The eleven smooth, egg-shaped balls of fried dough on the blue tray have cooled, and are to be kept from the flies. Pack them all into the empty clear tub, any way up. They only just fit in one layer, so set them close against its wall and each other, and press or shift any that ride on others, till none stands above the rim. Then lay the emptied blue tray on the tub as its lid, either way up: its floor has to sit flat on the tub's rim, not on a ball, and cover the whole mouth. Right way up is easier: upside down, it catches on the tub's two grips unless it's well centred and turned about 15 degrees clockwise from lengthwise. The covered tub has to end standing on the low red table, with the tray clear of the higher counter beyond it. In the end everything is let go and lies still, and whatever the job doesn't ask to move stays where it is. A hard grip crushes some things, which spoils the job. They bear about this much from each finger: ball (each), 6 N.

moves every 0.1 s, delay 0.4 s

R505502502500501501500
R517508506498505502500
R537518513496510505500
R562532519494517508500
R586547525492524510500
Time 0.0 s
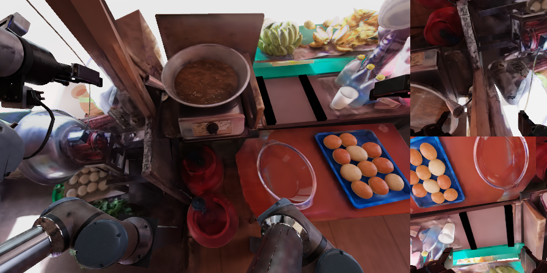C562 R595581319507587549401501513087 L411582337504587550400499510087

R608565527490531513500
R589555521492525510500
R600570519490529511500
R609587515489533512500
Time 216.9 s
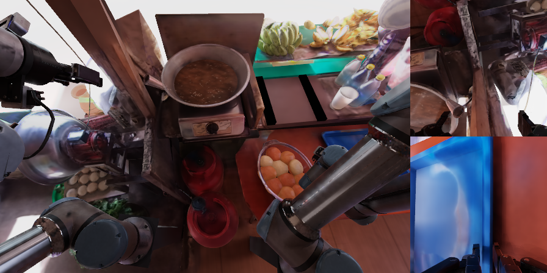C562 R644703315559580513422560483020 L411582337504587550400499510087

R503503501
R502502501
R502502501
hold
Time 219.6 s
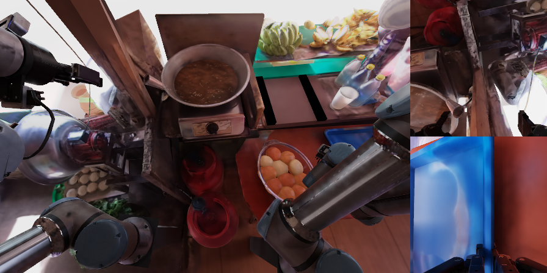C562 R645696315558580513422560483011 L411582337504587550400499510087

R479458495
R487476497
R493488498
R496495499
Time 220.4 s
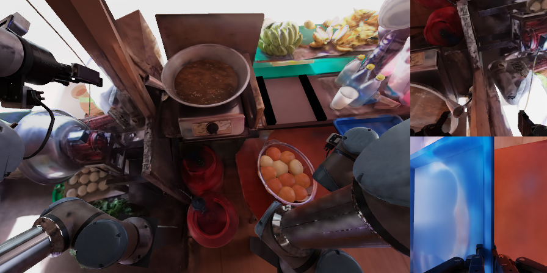C562 R639671314558580513422560483011 L411582337504587550400499510087

hold
hold
R495501499
R489501498
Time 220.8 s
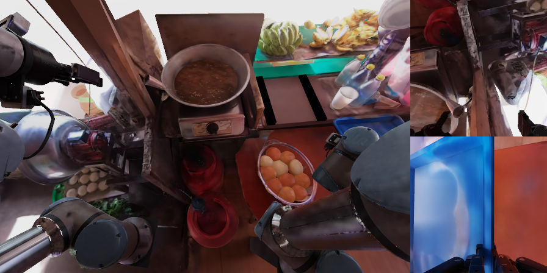C562 R638670314558580513422560483011 L411582337504587550400499510087

R483501497
R479501496500499500490
R477501495
R476501495
R476501495500498500490
R475501495
R481501496
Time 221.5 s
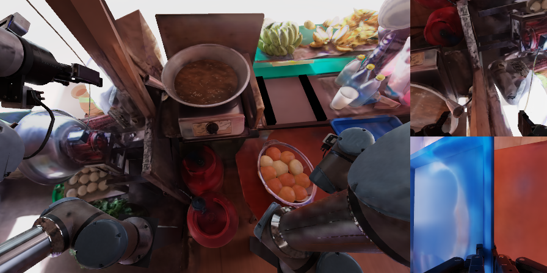C562 R635671313558580513422560483011 L411582337504587550400499510087

R481501496
R480501496
R478501495500499499490
R477501495
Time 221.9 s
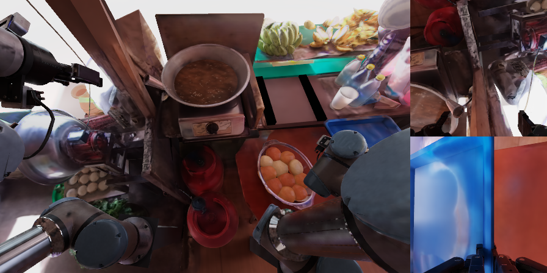C562 R629671312558580514422560482011 L411582337504587550400499510087

R476501495
R476501495500498500490
R476501495
R475502495
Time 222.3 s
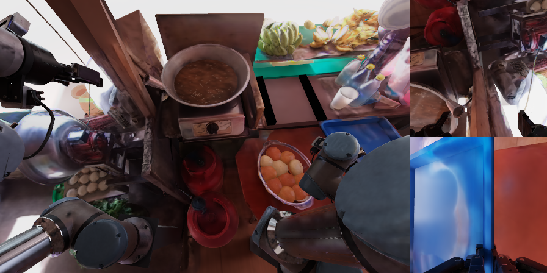C562 R625671311558580514422560481011 L411582337504587550400499510087

R481501496
R481501496
R481501495500499500490
R479501495
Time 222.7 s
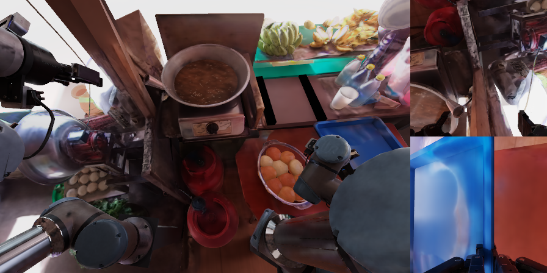C562 R619672310558580515423560480011 L411582337504587550400499510087

R477502495
R476502495500499499490
R475502495
R475502495500498500490
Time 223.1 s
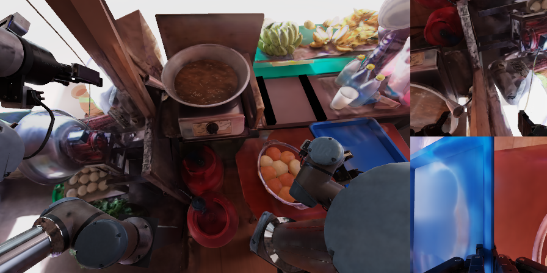C562 R614672309558580516423560480011 L411582337504587550400499510087

R475501494
R481501495
R481501495
R481501495
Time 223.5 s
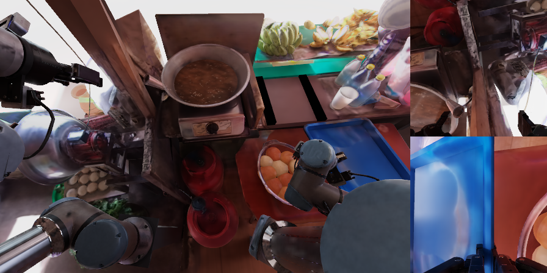C562 R609672308558580516423561479011 L411582337504587550400499510087

R479501495500499500490
R477502495
R476502495
R476502495500498499490
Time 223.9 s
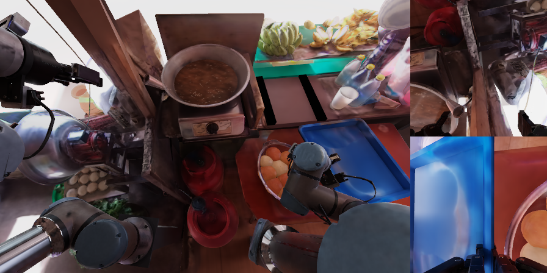C562 R603673307558580517423560478011 L411582337504587550400499510087

R476502495
R476502495
R481501495
R481501495
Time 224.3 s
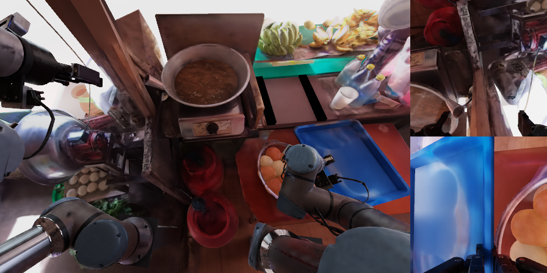C562 R598673306558580517423560478011 L411582337504587550400499510087

R480501495
R479501495500499500490
R477501495
R477501495
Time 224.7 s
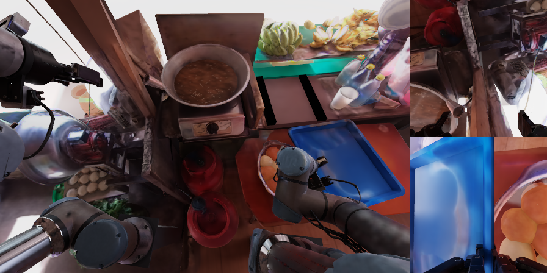C562 R593673305558579518424561477011 L411582337504587550400499510087

R476501495500498500490
R476501496
R476501496
R481501497
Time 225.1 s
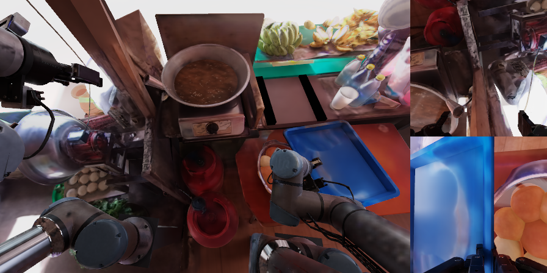C562 R588674304558579518424561476011 L411582337504587550400499510087

R481500497
R481500497500499500490
R479500497
R478501496
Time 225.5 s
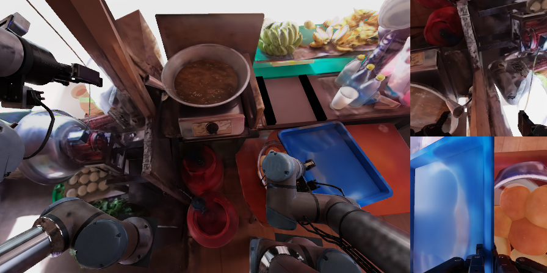C562 R582674302558579519425561475011 L411582337504587550400499510087

R477501496500498500490
R476501496
R476501496
R476501496
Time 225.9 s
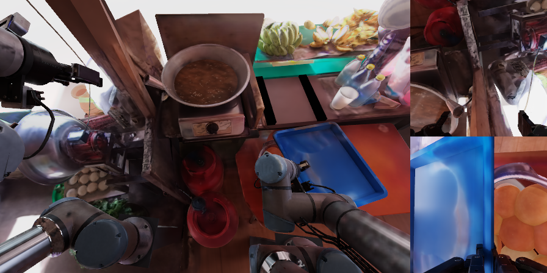C562 R577674302558579520425561475011 L411582337504587550400499510087

R481500497
R481500496501499499490
R481500496
R479501496
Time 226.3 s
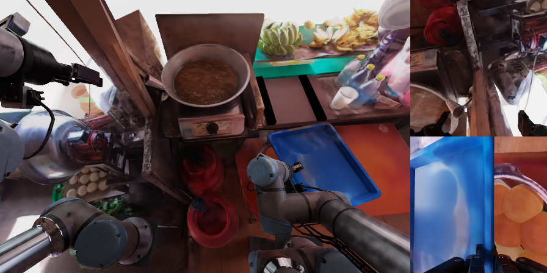C562 R571675301557579520425561474011 L411582337504587550400499510087

R478501496500498500490
R477501496
R476501496
R476501496
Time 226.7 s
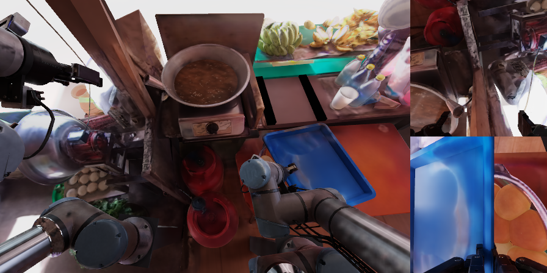C562 R567675300558579521426561474011 L411582337504587550400499510087

R476501496
R481501496
R482501497500499499490
R483501497
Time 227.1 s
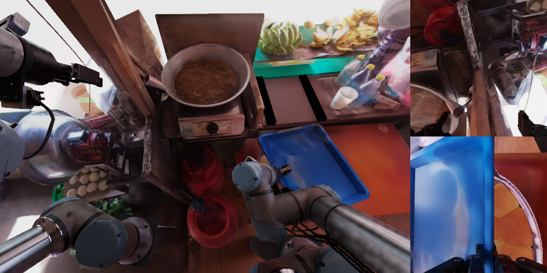C562 R561675299557579522426561473011 L411582337504587550400499510087

R484501497
R484501497
R485500497
R486500497500499500490
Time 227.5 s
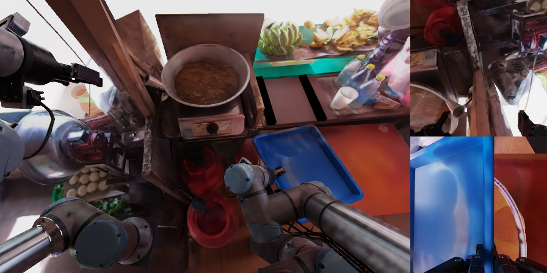C562 R556676298557579522426561472011 L411582337504587550400499510087

R487500498
R489500498
R490500498
R491501498
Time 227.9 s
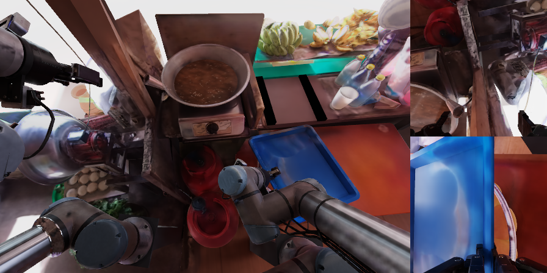C562 R552676297557579522427562472011 L411582337504587550400499510087

R491501498
R492501499
R493500499
R493500499
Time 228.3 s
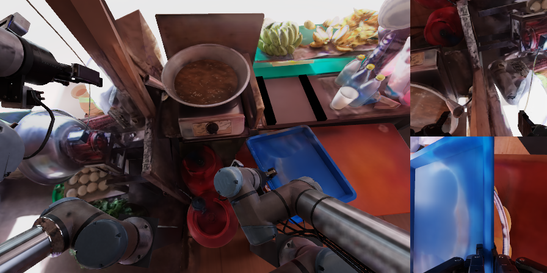C562 R549676296557579523427562471011 L411582337504587550400499510087

R494500499500499500490
R495500499
R495500499
R495500499
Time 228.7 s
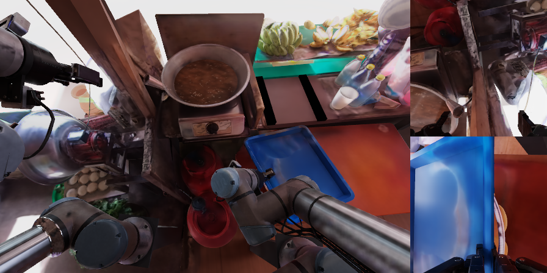C562 R547676296557579523427562471011 L411582337504587550400499510087

R496500499
R496500499
R496500499
R496500500
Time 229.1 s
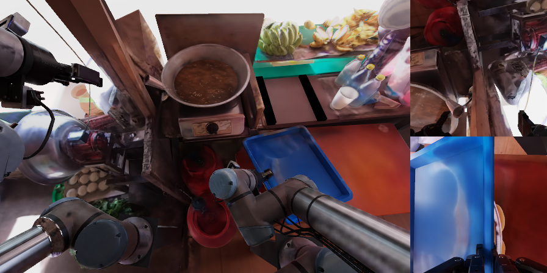C562 R546676296557579523427562471011 L411582337504587550400499510087

R496500500
R495501500
R495501499
R496500499
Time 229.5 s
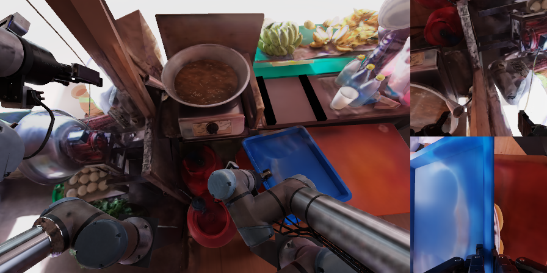C562 R545676295557579524427562471011 L411582337504587550400499510087

R498500499
hold
hold
hold
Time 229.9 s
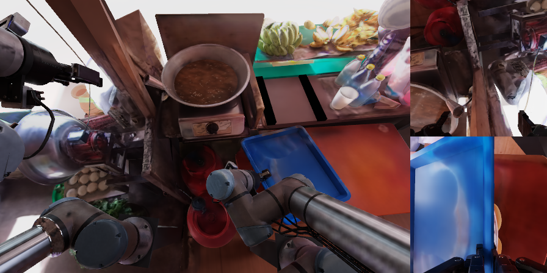C562 R544676295557579524427562471011 L411582337504587550400499510087

R499503501
R499505501
R499507501
R499508502
R499508501
R500508500
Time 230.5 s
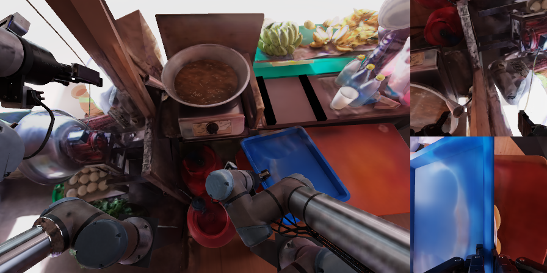C562 R544677295557579523427562471011 L411582337504587550400499510087

R500508500
R500507500
R500506500
R500506500
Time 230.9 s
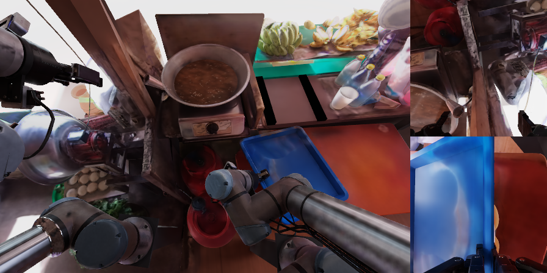C562 R543678296557579524427562471011 L411582337504587550400499510087

R500505500
R500505500
R500505500
R500505500
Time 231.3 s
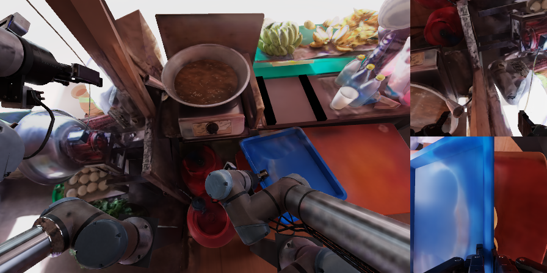C562 R543680296557579524427562471011 L411582337504587550400499510087

R500504499
R501504499
R501504499
R501505499
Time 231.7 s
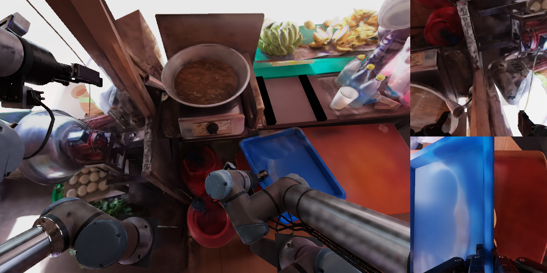C562 R543681296557579524427562471011 L411582337504587550400499510087

R501505499
R501505499
R501504499
R501503499
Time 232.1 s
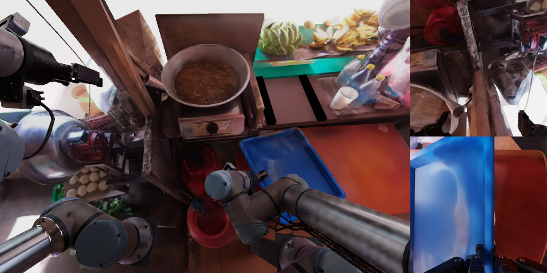C562 R543681296557579524427562471011 L411582337504587550400499510087

R500502499
R500502500
R500501500
R500501500500499500514
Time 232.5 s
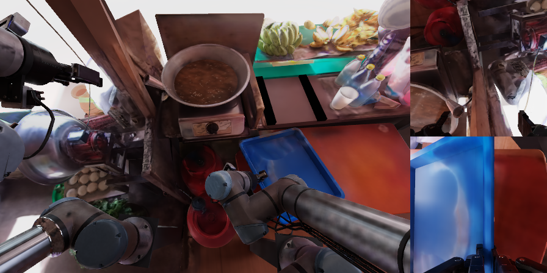C562 R543682296557579524427562471011 L411582337504587550400499510087

R500500500500500500512
R500500500500500500512
R500500500500500500512
R500500500500500500506
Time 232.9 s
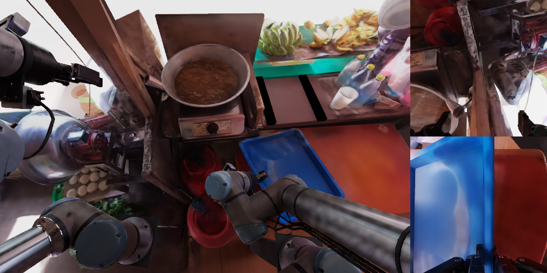C562 R543683296557579524427562471011 L411582337504587550400499510087

hold
hold
hold
hold
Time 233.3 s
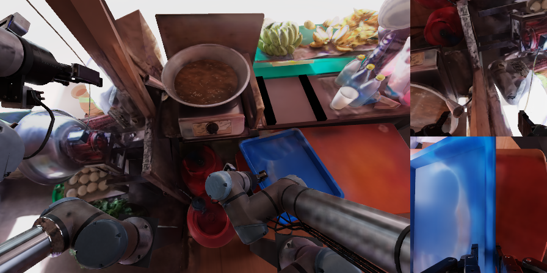C562 R543683296557579524427562471023 L411582337504587550400499510087

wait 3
R496494498
R492488496
R483476493
R476466491
R471450499500500500540
R469436507500500500540
R468425516500500500540
R468418521500500500540
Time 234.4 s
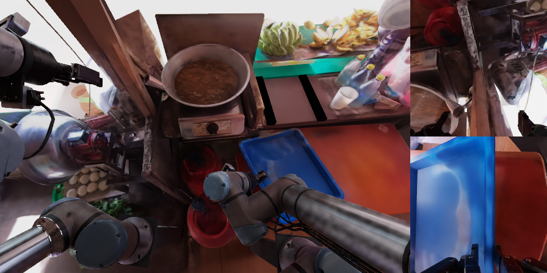C562 R542681295557579524427562470023 L411582337504587550400499510087

R476435518500500500540
R476433519500500500537
R476431520500500501524
R481446516501500501524
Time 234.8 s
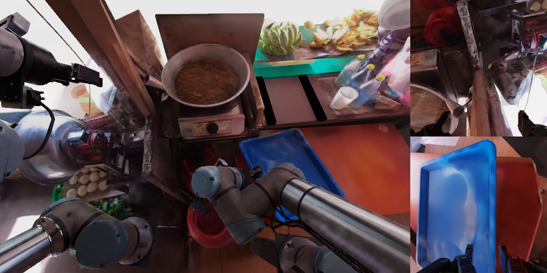C562 R534667296557578523427562470043 L411582337504587550400499510087

R486460512501500501512
R492476507
R495488503
R497494502
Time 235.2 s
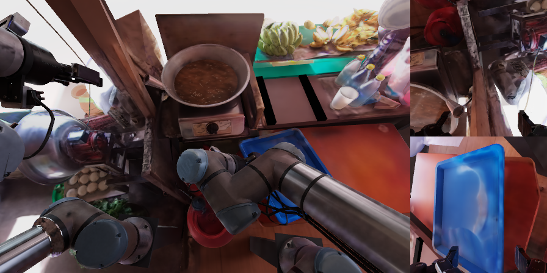C562 R528651301557578523427562470080 L411582337504587550400499510087

R498497501
R499498500
hold
hold
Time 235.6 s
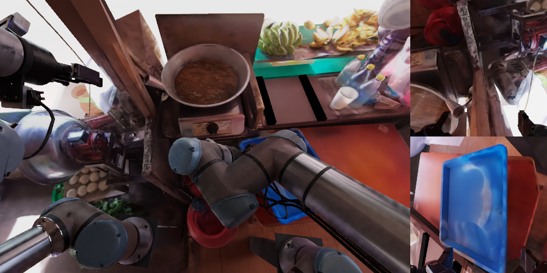C562 R526643303557579524427562470087 L411582337504587550400499510087

hold
hold
hold
hold
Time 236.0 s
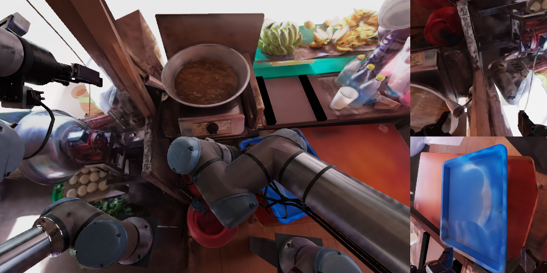C562 R525643303557579524427562471087 L411582337504587550400499510087

hold
hold
hold
hold
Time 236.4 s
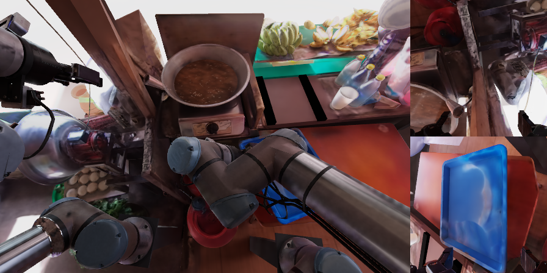C562 R525643303557579524427562471087 L411582337504587550400499510087

hold
hold
hold
hold
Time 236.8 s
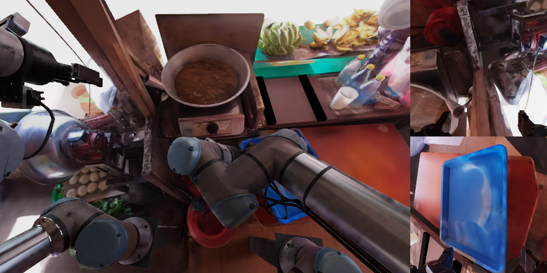C562 R525643303557579524427562471087 L411582337504587550400499510087

hold
